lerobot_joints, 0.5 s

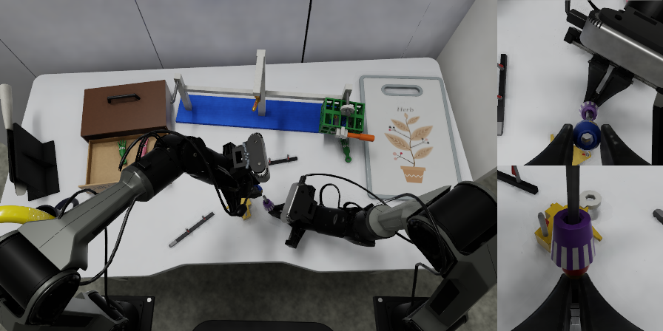R joints 32 108 -25 -38 -44 3, 234 -32 38, 30 77 -56, 93 -36 0, 5. L joints -35 94 -66 -30 49 64, 248 14 163, -1 -53 -85, -99 -13 9, 20. Camera 3 -5 844, 40 4 -92, 0 -100 -4
{"right_j1.pos": 31.9, "right_j2.pos": 108.1, "right_j3.pos": -24.9, "right_j4.pos": -38.1, "right_j5.pos": -44.4, "right_j6.pos": 2.7, "right_grip.pos": 5, "left_j1.pos": -35.0, "left_j2.pos": 93.8, "left_j3.pos": -65.7, "left_j4.pos": -30.4, "left_j5.pos": 49.2, "left_j6.pos": 64.1, "left_grip.pos": 20}

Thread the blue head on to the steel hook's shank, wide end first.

{"right_j1.pos": 31.9, "right_j2.pos": 108.1, "right_j3.pos": -24.9, "right_j4.pos": -38.1, "right_j5.pos": -44.4, "right_j6.pos": 2.7, "right_grip.pos": 0, "left_j1.pos": -35.7, "left_j2.pos": 95.2, "left_j3.pos": -65.6, "left_j4.pos": -31.7, "left_j5.pos": 48.0, "left_j6.pos": 63.5, "left_grip.pos": 0}
